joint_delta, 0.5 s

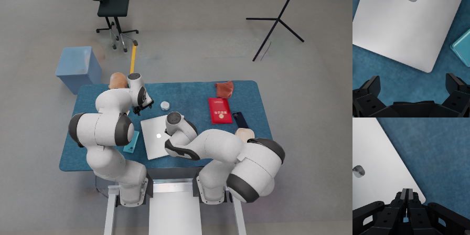R joints 34 -27 14 -170 3 147 19, 242 -21 152, 10 -2 -99, -33 -94 -2, 1. L joints -13 -1 5 -143 -5 136 93, 437 181 145, -11 -4 -99, -61 79 3, 85. Camera -189 -10 1253, 46 -2 -89, -3 -100 1

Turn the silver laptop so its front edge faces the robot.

R577641620478437680477499 L493653468586473538691500
